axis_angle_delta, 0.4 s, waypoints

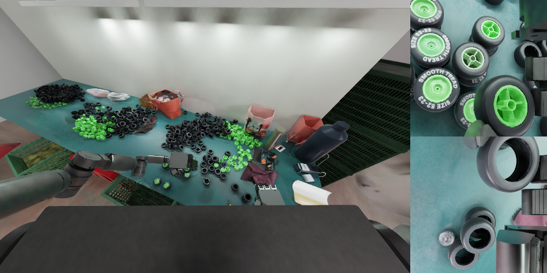R 219 -315 104, 0 0 -100, -82 57 0, 39, tips -58 -65 137, -70 -117 137, -41 -124 129, -6 -90 64. L 407 115 104, 2 5 -100, 43 -90 -4, 37, tips -57 86 126, -64 134 124, -37 150 126, -11 105 32. Base. Camera 59 -1 829, 66 -1 -75, 0 -100 0

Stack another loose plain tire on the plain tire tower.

right position: 0.0 0.0 0.0; gripper: 3.5; thumb: 0.0 0.0 0.0; index: 0.0 0.0 0.0; middle: 0.0 -0.1 0.0
left position: -0.3 -3.4 4.4; rotation: -0.50 0.69 0.53 22.7; gripper: 3.6; thumb: 0.0 0.0 0.0; index: 0.0 0.0 0.0; ring: 0.0 0.0 0.0
base: 0.0 0.0 0.0
